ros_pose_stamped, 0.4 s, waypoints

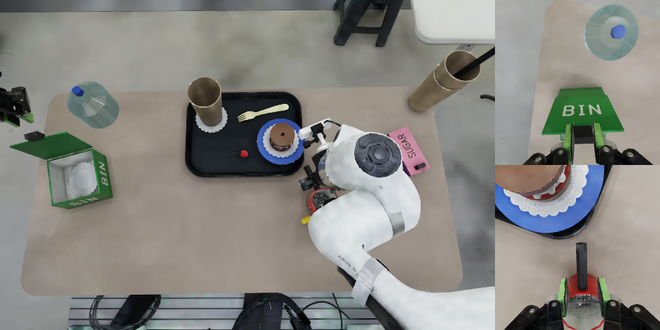R 477 -193 102, 11 4 -99, 39 -92 0, 40. L 582 483 258, 0 -1 -100, 26 -96 0, 26. Camera 314 -17 875, 25 1 -97, -1 -100 -1
right_pose: {position: {x: 0.4766, y: -0.1927, z: 0.1019}, orientation: {x: -0.978, y: -0.200, z: -0.059, w: 0.010}}
right_gripper: {position: 0.0399}
left_pose: {position: {x: 0.5816, y: 0.4826, z: 0.2579}, orientation: {x: 0.991, y: 0.133, z: -0.001, w: 0.003}}
left_gripper: {position: 0.0259}

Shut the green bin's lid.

right_gripper: {position: 0.0396}
left_pose: {position: {x: 0.5675, y: 0.4782, z: 0.2031}, orientation: {x: 0.991, y: 0.133, z: 0.002, w: -0.001}}
left_gripper: {position: 0.0000}
